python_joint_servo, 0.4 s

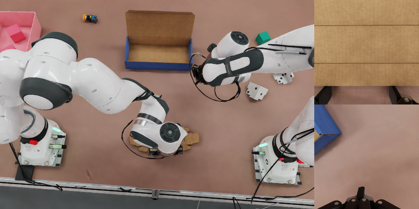R joints 68 1 -16 -153 36 163 48, 284 -162 102, 0 26 -97, -48 -85 -22, 0. L joints -79 32 -15 -123 19 152 -114, -44 -32 -1, 2 0 -100, 10 -99 0, 89. Camera -302 3 1166, 39 1 -92, 7 -100 2
right.servo_j([1.194, 0.018, -0.280, -2.663, 0.637, 2.842, 0.835])
right.gripper.move(0.000)
left.servo_j([-1.383, 0.566, -0.270, -2.139, 0.324, 2.654, -1.991])
left.gripper.move(0.089)

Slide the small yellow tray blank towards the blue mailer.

left.servo_j([-1.248, 0.508, -0.285, -2.237, 0.302, 2.700, -1.862])
